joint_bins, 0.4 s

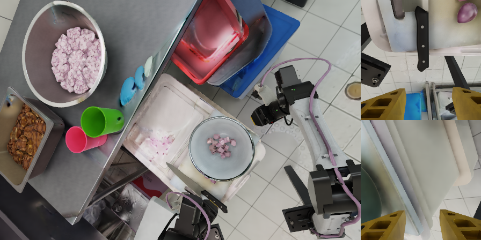R joints -6 130 94 -65 -38 -17, 391 -169 37, -9 63 -77, 9 -77 -63, 32. L joints -32 75 60 -78 10 -68, 145 103 144, -13 -13 -98, 59 -81 2, 45. Camera 422 -157 869, 7 31 -95, -34 -88 -32

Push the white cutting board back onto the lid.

128 129 129 127 128 128 90 128 128 128 129 128 128 123
